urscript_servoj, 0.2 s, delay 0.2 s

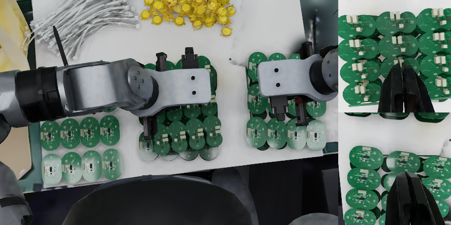R joints -50 -84 64 -13 30 14 52, 218 -176 65, -1 42 -91, 100 1 0, 0. L joints -80 39 -74 -18 -63 64 -14, 213 -22 64, -1 -42 -91, -100 -1 2, 0. Camera 100 -2 726, 15 -1 -99, -6 -100 0
servoj([-0.8746, -1.4725, 1.1131, -0.2205, 0.5210, 0.2412, 0.9126]) # right
rq_move(255) # right
servoj([-1.3893, 0.6800, -1.2866, -0.3160, -1.1069, 1.1140, -0.2493]) # left
rq_move(255) # left

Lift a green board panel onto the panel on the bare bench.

servoj([-0.8139, -1.5311, 1.1143, -0.1352, 0.5399, 0.1079, 0.9252]) # right
servoj([-1.4346, 0.5585, -1.3012, -0.2134, -1.0871, 1.1187, -0.2701]) # left
